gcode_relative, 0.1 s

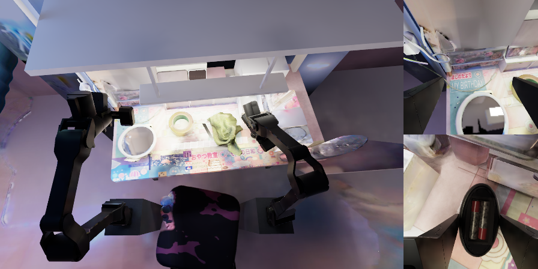R 361 -276 37, 31 -31 -90, -85 -51 -12, 45. L 354 303 270, 76 -2 -65, -4 -100 -1, 86. Camera -12 -2 902, 38 -1 -92, -1 -100 1

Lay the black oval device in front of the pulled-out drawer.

T1 G91 G1 X1.9 Y0.1 Z-0.9 A-0.1 B0.9 C-0.1 S0.0
